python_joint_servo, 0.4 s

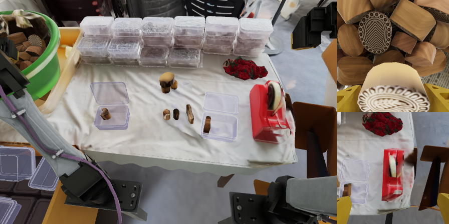R joints -12 78 98 -82 -6 -10, 284 -270 304, 48 1 -88, 1 -100 -1, 93. L joints 50 126 140 -85 0 29, 304 594 214, 19 24 -95, 38 -91 -15, 62. Camera -83 7 548, 57 11 -82, 11 -99 -5
right.servo_j([-0.204, 1.363, 1.719, -1.435, -0.104, -0.179])
right.gripper.move(0.093)
left.servo_j([0.872, 2.204, 2.436, -1.490, -0.006, 0.500])
left.gripper.move(0.062)

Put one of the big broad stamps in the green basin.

left.servo_j([0.871, 2.243, 2.428, -1.500, -0.006, 0.491])
left.gripper.move(0.027)
